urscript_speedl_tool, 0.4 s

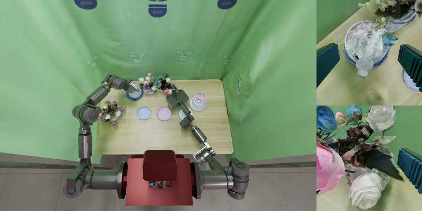R 96 1144 596, -47 20 86, 88 -1 48, 74. L -190 1090 577, 26 91 31, 78 -1 -62, 74. Camera 1246, 1 93 37, 100 -1 0

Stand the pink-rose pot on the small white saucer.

speedl(in_tool([0.004, -0.004, 0.031, 0.00, 0.00, 0.01]), a=5) # right
rq_move(1) # right
speedl(in_tool([0.000, 0.000, 0.000, 0.00, 0.00, 0.00]), a=5) # left
rq_move(0) # left
